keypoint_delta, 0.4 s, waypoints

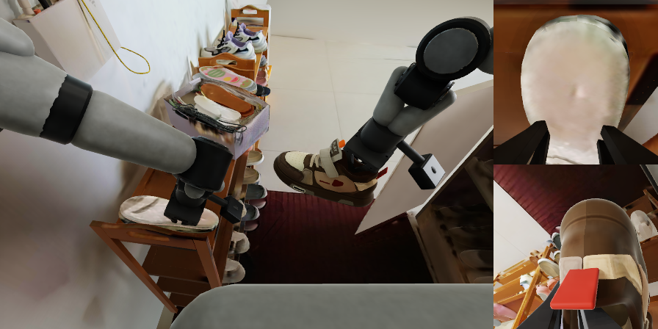R 213 359 338, -5 97 23, -71 13 -69, 12. L -152 463 291, -40 92 5, -15 -1 -99, 38. Base. Camera 471, -1 72 69, 100 2 0

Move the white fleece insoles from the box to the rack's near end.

R500500500492502491509499508 L500500500495500470505501531 B500500500
